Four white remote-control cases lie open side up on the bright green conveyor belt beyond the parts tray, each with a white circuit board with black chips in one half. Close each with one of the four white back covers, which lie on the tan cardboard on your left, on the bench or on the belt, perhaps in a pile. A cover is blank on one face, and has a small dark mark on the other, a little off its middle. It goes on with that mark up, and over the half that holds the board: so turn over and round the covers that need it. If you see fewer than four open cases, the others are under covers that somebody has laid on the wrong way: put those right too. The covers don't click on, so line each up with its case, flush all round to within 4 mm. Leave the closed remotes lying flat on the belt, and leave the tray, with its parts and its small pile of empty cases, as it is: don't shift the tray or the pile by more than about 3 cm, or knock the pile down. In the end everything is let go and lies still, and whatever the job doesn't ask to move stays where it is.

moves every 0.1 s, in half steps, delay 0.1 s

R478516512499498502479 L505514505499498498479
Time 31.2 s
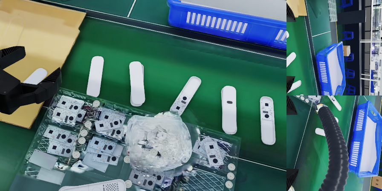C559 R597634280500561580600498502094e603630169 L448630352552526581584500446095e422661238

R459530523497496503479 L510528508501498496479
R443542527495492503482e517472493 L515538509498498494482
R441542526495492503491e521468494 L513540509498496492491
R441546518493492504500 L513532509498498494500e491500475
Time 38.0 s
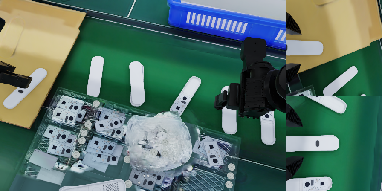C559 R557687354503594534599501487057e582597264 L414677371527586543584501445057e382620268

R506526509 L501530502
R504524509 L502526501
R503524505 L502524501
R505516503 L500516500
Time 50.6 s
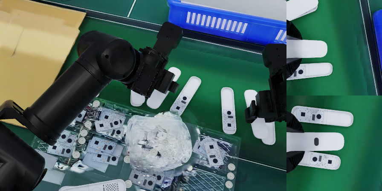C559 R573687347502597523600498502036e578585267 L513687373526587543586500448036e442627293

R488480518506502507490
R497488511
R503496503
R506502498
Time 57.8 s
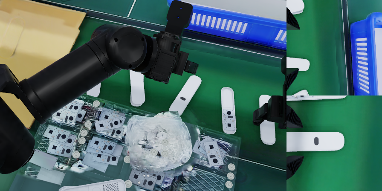C559 R583696347504597522599500485054e579594266 L519673381523580555593498464073e440615299

L441520511504466499500e464490503
L429532504501466502500e463490501
L423538498497466503500e465492501
L421538492495466503500e469492500
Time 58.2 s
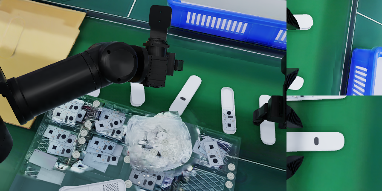C559 R583696347504597522599500485054e579594266 L507677383509580560599497489073e432613300

L425536489495470505500e473494499
L439530489495478505500e479496499
L464520491497488503500e487496499
L485508498e494498500
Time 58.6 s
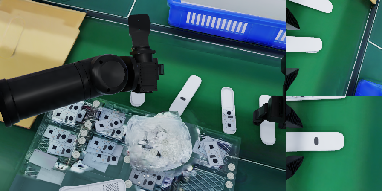C559 R583696347504597522599500485054e579594266 L493684381496582557600500508073e428612300

L496502499
hold
hold
hold
L495516505500498500482
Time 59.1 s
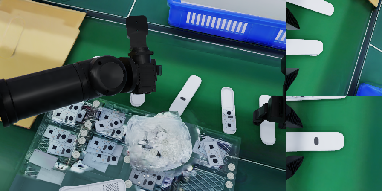C559 R583696347504597522599500485054e579594266 L492684381495582557600500509073e427612300

L494530510500498500482
L495526505500500500485
L496526501498500501494
L499526504
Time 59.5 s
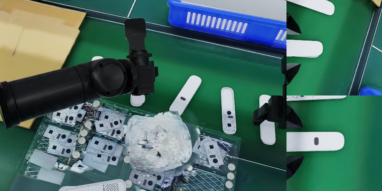C559 R583696347504597522599500485054e579594266 L491688383495582557600500510056e428613299

L499526502
L499516498
L499514498
L500516500
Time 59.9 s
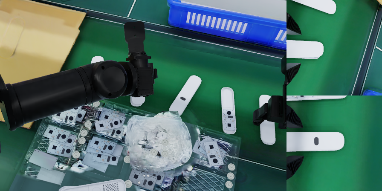C559 R583696347504597522599500485054e579594266 L491692383494582557600500510056e430614299

L500520500
L500514500
L501512498
L502514499
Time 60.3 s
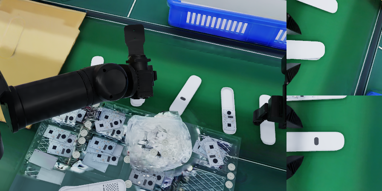C559 R583696347504597522599500485054e579594266 L491694383494582557600500510056e430615299

L501512498
L501506498
L502502499502500499469
L502502499502500499469
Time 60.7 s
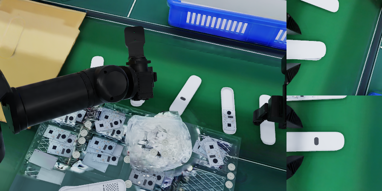C559 R583696347504597522599500485054e579594266 L491695384494582557599500510053e431616299

L501504498500502500476
L499502498498500501491
L499502498500500500491
L499502498501500502491
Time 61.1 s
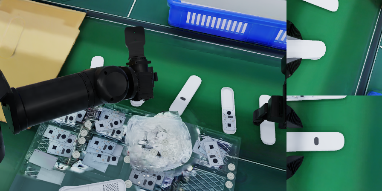C559 R583696347504597522599500485054e579594266 L491695384495582557600500510035e431616299

hold
hold
hold
hold
R500476500500500500519 L500472500
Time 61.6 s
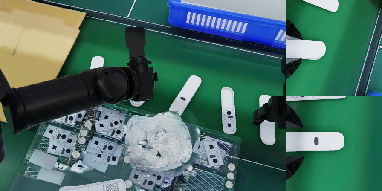C559 R583696347504597522599500485054e579594266 L491695383494582557600500510035e430615299

R500452500500500500519 L500444500499500498490
R487440507506504509515 L509442504499504482490
R473446509510508516506 L515454502500506467490
R457454509511510520500 L514462496499506465490
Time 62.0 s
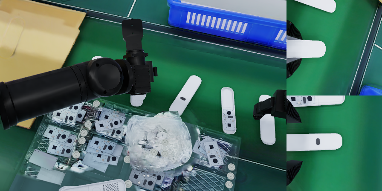C559 R583688346501597524598503482072e584589264 L492688383501583556599493508035e426613299

R439454512512512522500 L520460491498506468490
R447464510508508516500 L519464493500504475490
R446466508508506514500 L517464493500504475490
R439460512509508518500 L520466491499506471490
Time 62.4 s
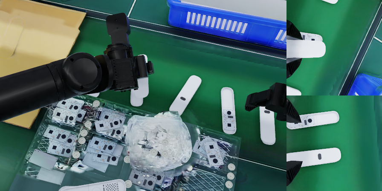C559 R573681348491595530595517475072e591585259 L495683380520582554596473504035e416612297

R439460510509508518500 L519464493501504473490
R442460507508506516500 L520464489499504473490
R437458504507506517500 L521462484499506471490
R441460505506506515500 L516462490501504473490
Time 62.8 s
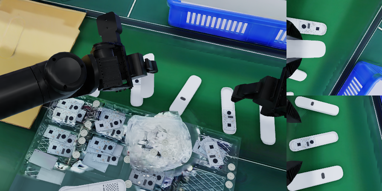C559 R561674349481591536591530471072e595583256 L499677377538577552589455501035e410612294

R441458503506506515500 L517464485502504475490
R440454499507506517500 L520460482501506473490
R442454501506504515500 L517460487499506473490
R444454498507504517500 L515460486499504473490
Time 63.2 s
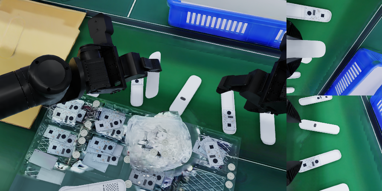C559 R549666350473587541585541468072e598582254 L503671374554568549580440497035e404613291

R443450494507504519500e518510483 L518458483501504471490
R448454493505504517500e518516483 L514462484502504475490
R446454490505504519500 L512460482502504475490
R444450484506504521500 L516456481501504471490
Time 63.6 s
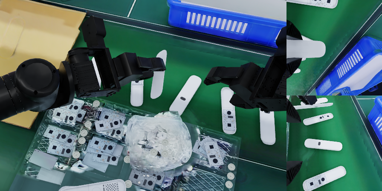C559 R539656349464582545578553467072e601583251 L507664369567557547567426495035e399613288

R450452484507504519500 L514460482501504473490
R446446477511502524500 L515454477500506469490
R442436470512502530500e532528465 L517444471500506463490
R449438464514502529500e534534458 L516442467500506463490
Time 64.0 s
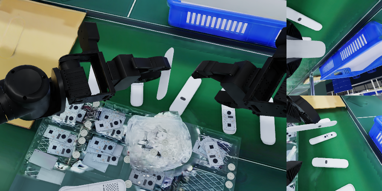C559 R529645345453572551568567468072e606584246 L510656364580541543548413493035e395614285

R452444461518500528500 L517442462500506463490
R464454458522498527500 L513438463502506460490
R474458457523498525500 L511438462502508460490
R486466456523498523500 L508440461500508463490
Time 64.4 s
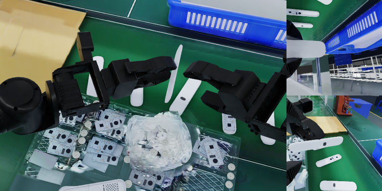C559 R521634338441553561552583479072e612589237 L514645355591517538522403491035e391616281

R491468457523496523500 L507438457500506463490
R500474463520496522500 L505440457501506465490
R504480470519496518500 L501450465500506469490
R506484476516498514500 L499456473502504475490
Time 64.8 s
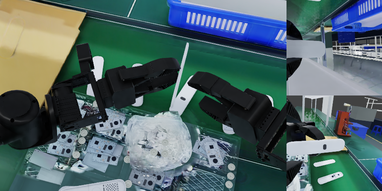C559 R520627331432532566539592495072e617593227 L516634347594492533495401491035e389618278

R502494485506498507500 L499474488501502487490
R503494487503498505500 L499476490501500489490
R505488486508498506500 L497470488501500487490
R505492486508498506500 L498474486501502487490
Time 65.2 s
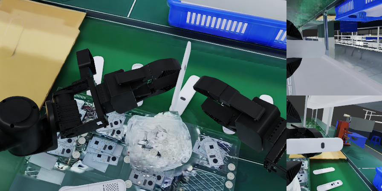C559 R522625328430523567533594502072e619594222 L516629342593482532484402491035e389619277

R501494487505498505500 L498476492501502489490
R501496489505498503500 L498480494502502491490
R502498491503498503500 L498480494502500491490
R502500491503500503500 L498482494502500493490
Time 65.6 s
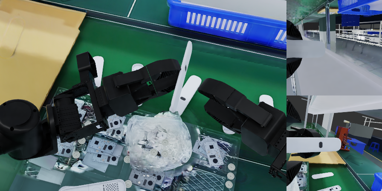C559 R522623326428518568530595507072e620594220 L515626340592476530478403492035e389619277

R500498492503500503500 L499482496502500493490
R500498492 L499482498502500493490
R500498494503498503500 L499484496500500494490
R501498496 L499486496
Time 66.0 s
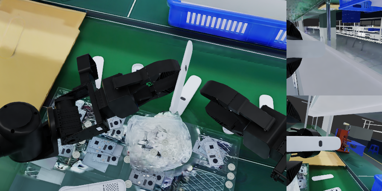C559 R523622325428515568528596509072e620595218 L515625339592473530474404492035e389620276

R499504498 L498488501
L497488505
L497490505
L497490505
L497490505
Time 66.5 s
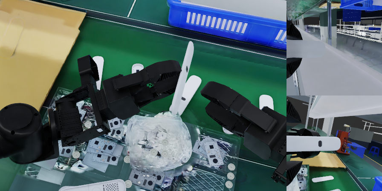C559 R523622324427514567527596510072e620595218 L516624338591472530473404492035e388620276

L499492502
L499496502
hold
hold
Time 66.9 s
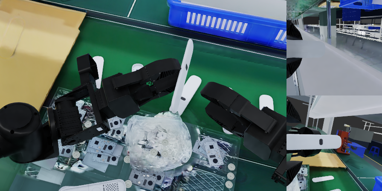C559 R523622324427514567527596510072e620595218 L515623338591471530473404491035e388620276

hold
R495500497499498498500 L501502502509498504490
R493500496 L502506501517494508490
R489500497499496496500 L502508501524490512490
R489498497499494496500 L503512497526490514490
R487496497499494496500 L503516497529490515490
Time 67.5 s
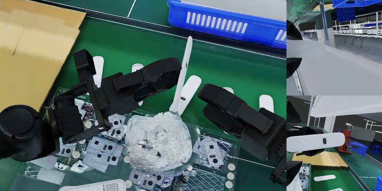C559 R521623323426516566529595509072e620595218 L515623340591473531480405476035e388620276

R489496497499496496500 L503518497531488517490
R486496495499494496500 L501516498531488517490
R486496495498494494500 L501518496531488515490
R487496497498494494500 L501516496531488515490
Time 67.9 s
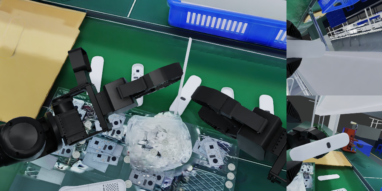C559 R519623322424519562531595509072e620594220 L515625340591475533494412452035e388620275

R486494495498494494500 L503518495529488515490
R486494495498494494500 L502514493531488515490
R484492496499492496500 L500514492531490515490
R484492496498492494500 L499514490531490515490
